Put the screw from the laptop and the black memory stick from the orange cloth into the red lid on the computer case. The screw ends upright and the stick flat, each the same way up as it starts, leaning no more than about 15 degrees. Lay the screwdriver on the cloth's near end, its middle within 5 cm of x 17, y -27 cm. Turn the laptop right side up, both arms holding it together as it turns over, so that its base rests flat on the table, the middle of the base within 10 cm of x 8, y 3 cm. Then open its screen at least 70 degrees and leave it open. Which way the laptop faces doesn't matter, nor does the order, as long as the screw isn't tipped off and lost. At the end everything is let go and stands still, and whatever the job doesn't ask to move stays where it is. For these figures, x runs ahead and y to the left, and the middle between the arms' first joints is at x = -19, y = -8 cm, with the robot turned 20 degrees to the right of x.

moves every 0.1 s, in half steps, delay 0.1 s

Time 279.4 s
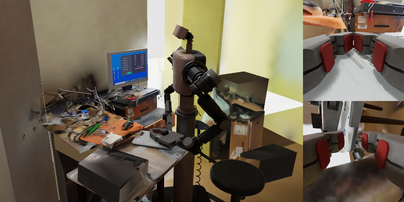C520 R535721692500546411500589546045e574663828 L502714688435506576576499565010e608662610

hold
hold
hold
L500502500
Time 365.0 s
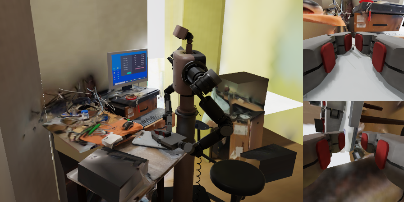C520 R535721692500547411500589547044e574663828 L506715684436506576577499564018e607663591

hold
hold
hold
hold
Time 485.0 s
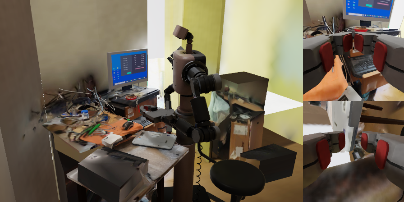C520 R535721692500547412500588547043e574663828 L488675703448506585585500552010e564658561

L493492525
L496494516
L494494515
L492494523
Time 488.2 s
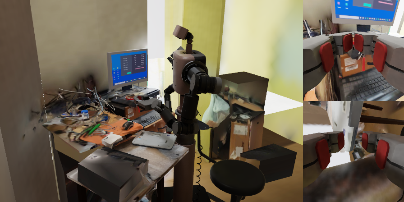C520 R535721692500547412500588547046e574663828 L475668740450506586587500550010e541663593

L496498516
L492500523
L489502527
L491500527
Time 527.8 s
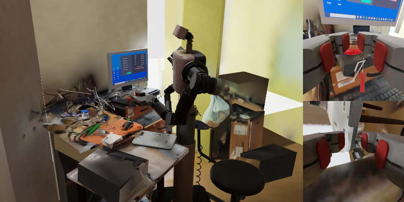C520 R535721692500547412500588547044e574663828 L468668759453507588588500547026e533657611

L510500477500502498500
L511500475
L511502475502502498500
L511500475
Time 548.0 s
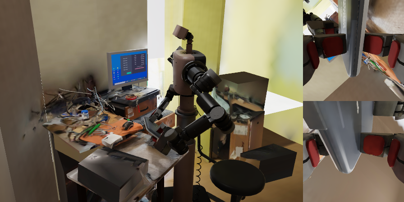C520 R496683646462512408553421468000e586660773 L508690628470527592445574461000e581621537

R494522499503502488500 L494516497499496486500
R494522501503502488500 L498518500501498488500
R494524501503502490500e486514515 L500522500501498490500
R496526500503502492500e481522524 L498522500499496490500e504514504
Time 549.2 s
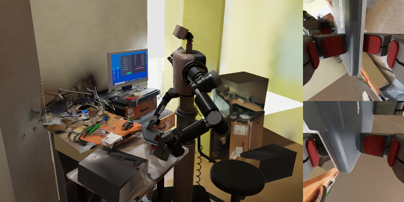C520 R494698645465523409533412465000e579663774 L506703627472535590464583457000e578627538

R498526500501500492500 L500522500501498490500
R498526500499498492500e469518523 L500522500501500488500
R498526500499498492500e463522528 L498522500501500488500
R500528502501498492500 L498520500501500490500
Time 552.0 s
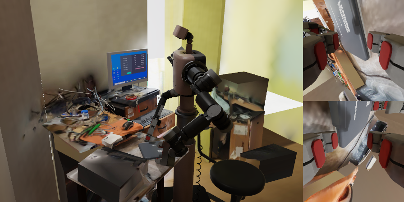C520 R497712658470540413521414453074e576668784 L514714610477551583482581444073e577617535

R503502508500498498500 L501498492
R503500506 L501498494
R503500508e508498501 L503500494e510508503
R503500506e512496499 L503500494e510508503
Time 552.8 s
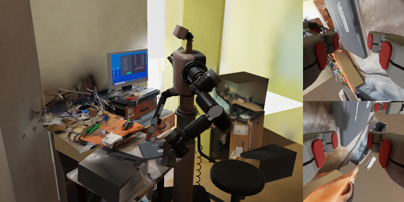C520 R499711662471540413521414453074e577668787 L515712606476551583481581444073e579618536

hold
hold
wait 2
R512496503495494489514 L508494503511496495512
R524492504492486479514 L517488506521494488512
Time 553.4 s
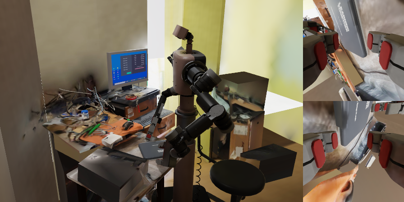C520 R499710663471540413521414453074e578668788 L515712606476551582482581444073e580618536

R514494505497490488500 L512492505517494492500
R512494505497490488510e463508512 L510492505517494492509
R518492504494486481510 L517488508521494488511
R510492505495490485500 L509490507517494490500
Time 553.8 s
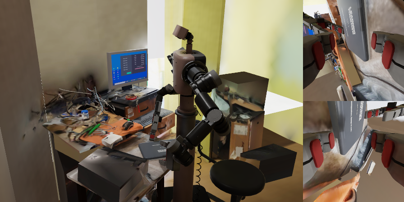C520 R505708663487539409511409459094e567671794 L519709607476540589492590458092e578625537

R512496505495492485510 L509492507515494492509
R516496504495490485510 L514492505517496492511
R512496503495490487500 L512492505515496492500
R508496503497494490500 L504494504511496493500
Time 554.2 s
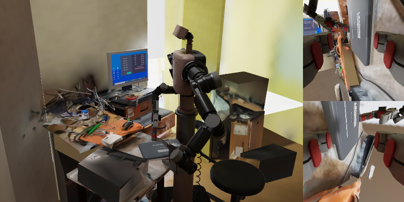C520 R508706664499536407504407464106e557672798 L523708608475530592500595469102e576632540

R504504498498498496500 L505498507509496495507
R503506490 L503502510508496497506
R503508490498500498500 L503502510508498497500
R503506492 L501502508508498497500
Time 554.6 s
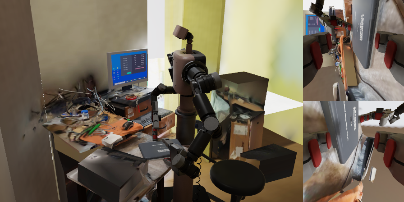C520 R510708663502535406501406465106e554672799 L524707610473525593505597476106e575636542

R501504494 L501502506
R501502494 L497500508
R503500494 L497500508
R503500494 L499502506
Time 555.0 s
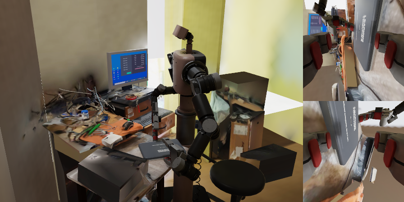C520 R510708662502534406501406466106e554672798 L524708612473522594506598479106e573639544

R500500496 L499502506
R500500496 L499502506
R500498496 L502500504e494506503
R500498496 L500498504e496504502
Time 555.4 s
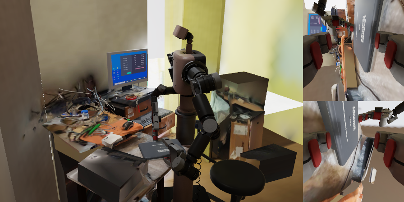C520 R510708661502534406501406466106e554672797 L524708613473522594506598479106e574638544

R500500496 L499500506e496504504
R501500494 L500500504e496506504
R501500494 L500500504e496504504
Le494504503
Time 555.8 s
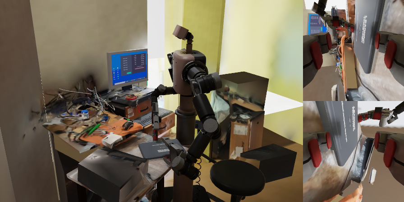C520 R510708660502534406502406466106e554672797 L524708614473522594506598479106e575638543

R502500498 L500500504
R502500496 L500498504
R501498494 L500498504
R501498494 L499500506e496506504
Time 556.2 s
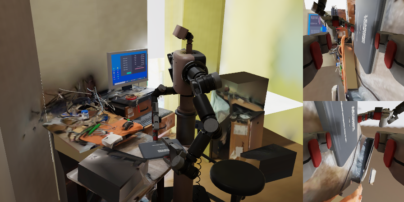C520 R510708659502534406502406466106e554672796 L523708615473522594506598479106e575638543

R500500496 L499500506e496506504
R500500498 Le496506504
Le494506503
hold
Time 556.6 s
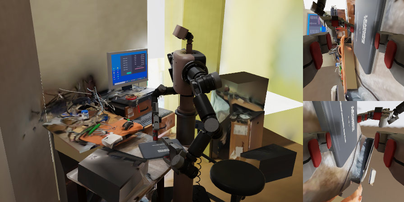C520 R510708659502534406502406466106e554672795 L523708615473522594507597478106e576637543

hold
hold
hold
R500502498
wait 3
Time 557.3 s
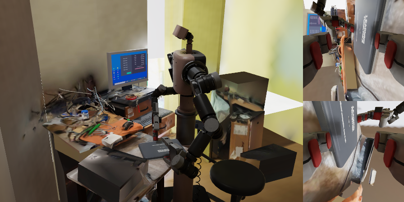C520 R510708658502534406501406466106e554672795 L523708615473522594507597479106e576637543

hold
hold
hold
hold
hold
R500500498
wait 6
R500500498
hold
hold
hold
R500498500
R502496498
hold
hold
hold
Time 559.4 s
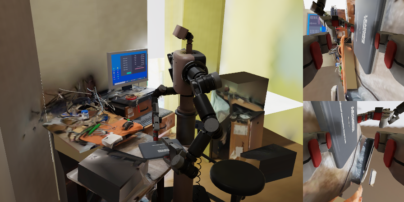C520 R511708658502534406501406466106e554672795 L523708615473522594507597478106e576637543

hold
hold
hold
hold
hold
R500500498
hold
hold
hold
hold
R500502500
R500504500
hold
hold
R500500498
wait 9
R500498498
hold
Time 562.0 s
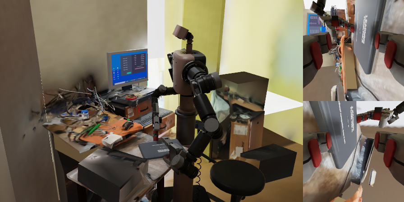C520 R511708657502534406501406466106e554672794 L523708615473523594507597478106e576637543

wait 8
R500500498
hold
hold
hold
L500496502
L498494502
L500492502e500498498
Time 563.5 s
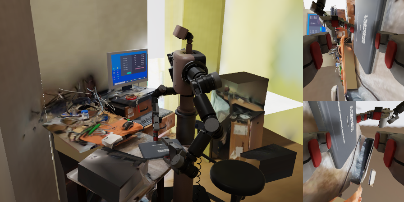C520 R511708657502534406501406466106e554672794 L523707615473523594507597478106e576637543

L500488502
L500486502
L500484502
L500480502
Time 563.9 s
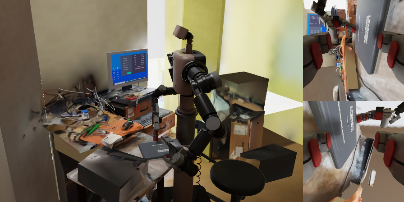C520 R511708657502534406501406466106e554672794 L523705615473523594506597478106e577634541

L502478502
L502474502
L500472502
L502470504e516486498
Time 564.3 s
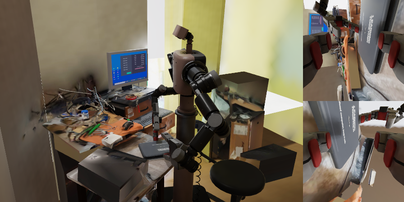C520 R511708657502534406501406466106e554672794 L523700616473523594506597478106e580630539

L502468504e522490500
L500482502
hold
hold
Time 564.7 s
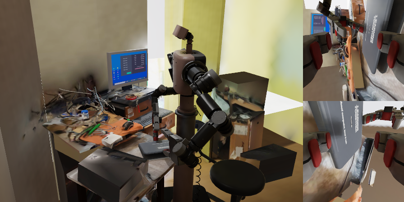C520 R511708657502534406501406466106e554672794 L523695617473523594506597478106e583627539

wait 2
L503502488
L504504476
L502502482
L501512494e499524510
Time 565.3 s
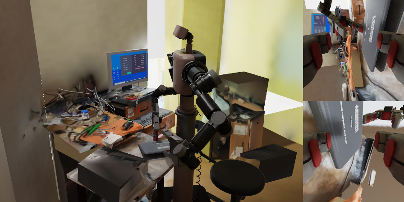C520 R511708657502534406501406466106e554672794 L523695614473522594507598479106e582628539

L500524496e497532514
L498526496
L498522498
L498522502
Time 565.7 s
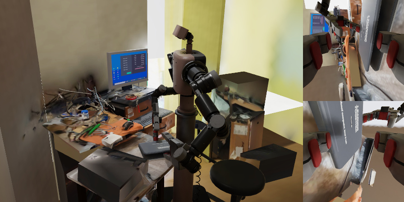C520 R511708657502534406501406466106e554672794 L524700613473522594507597479106e581633541

L497524506
L497518506
L494508515
L494500523
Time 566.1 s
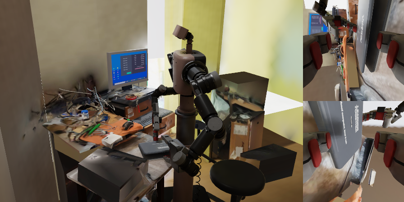C520 R511708657502534406501406466106e554672794 L523704614473522594506597479106e579636543

L497496526
L497494526
L500500500
L500500500500500500500
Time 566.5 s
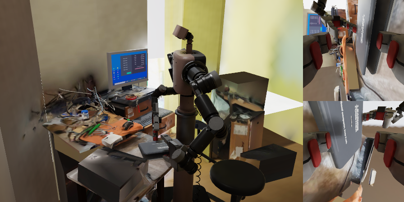C520 R510708657501534406501406466106e554672794 L523705615473523593507597478106e581635542

R500500502 L497502508
R500498504 L504502502
hold
hold
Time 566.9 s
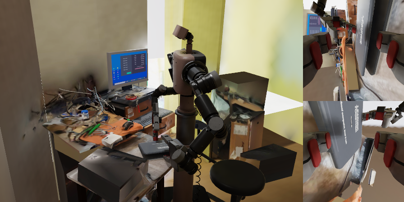C520 R510708657502534406501406466106e554672794 L523705616474524594507597477106e581635542

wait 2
R500500498 L497494510
R502502498 L496490522504500502500
R500500500 L500500500500500500500
R500500500 L500500500
R495496508 L498498504
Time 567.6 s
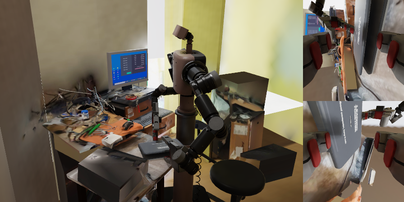C520 R510707657501534406501406466106e554672794 L524706615474525593508597476106e581635542

R490490515 L503502494
R493494511
R498500504
hold
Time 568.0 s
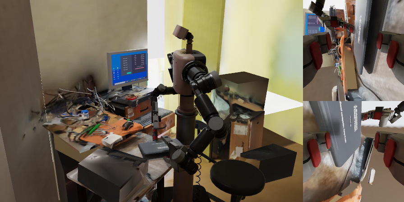C520 R510706659502534406501406466106e553672795 L523706615474525593508597476106e580635542

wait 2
L500498500502500502500
L500496500
L498496498
L500496498
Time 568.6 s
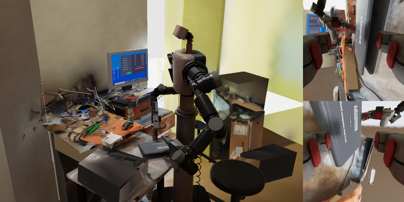C520 R510706659502534406501406466106e553672795 L523705616474524594507597477106e580636542

L500496498
L500496498502500500500
L500496498
L498494500502498502500
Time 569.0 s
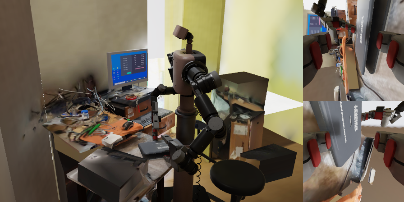C520 R510706659502534406501406466106e553672796 L523705615474523594507597477106e580635542

L500494500
L500494500
L500496500
L500496498502500500500
